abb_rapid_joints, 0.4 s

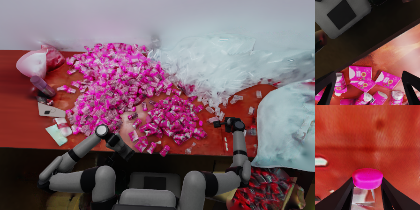R joints -20 53 -12 -73 -44 -8 -77, 454 -507 21, -3 -17 -98, 100 -2 -3, 37. L joints -12 73 -19 -142 -31 -81 -86, 252 174 130, -2 -2 -100, 57 82 -3, 89. Camera 68 -37 1138, 44 2 -90, 4 -100 -1
T_ROB_R: MoveAbsJ [-20.1,53.1,-12.0,-73.1,-43.8,-7.8,-76.7], vmax, fine, tool0;
T_ROB_R: g_MoveTo 37.0;
T_ROB_L: MoveAbsJ [-11.8,72.7,-19.0,-141.6,-31.1,-80.9,-85.9], vmax, fine, tool0;
T_ROB_L: g_MoveTo 89.1;

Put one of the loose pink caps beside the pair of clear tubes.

T_ROB_R: MoveAbsJ [-20.8,51.7,-11.8,-71.8,-45.3,-9.2,-75.2], vmax, fine, tool0;
T_ROB_R: g_MoveTo 52.9;
